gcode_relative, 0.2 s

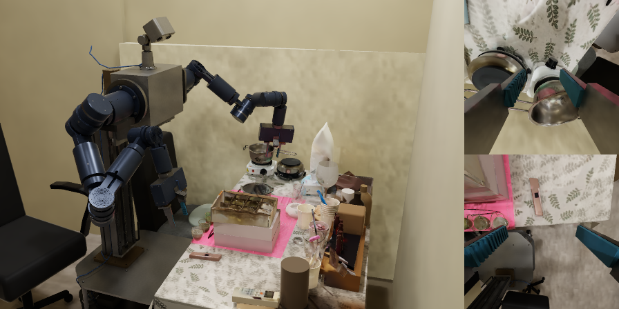R 301 -358 153, 25 1 -97, 1 -100 -1, 92. L 423 409 142, -17 17 -97, -91 -39 9, 47. Camera 959 -1611 900, -32 88 -34, 94 35 0

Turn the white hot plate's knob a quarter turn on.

T2 G91 G1 X-13.6 Y-10.4 Z-22.0 A-0.2 B10.5 C-14.4 S46.5
